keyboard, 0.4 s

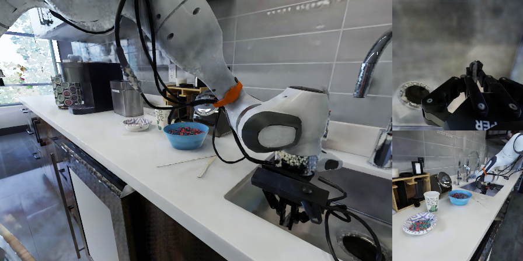R 236 376 381, 6 100 3, -74 2 67, 18. Camera 437, 0 31 95, 100 0 0

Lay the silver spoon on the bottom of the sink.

> f15 x18
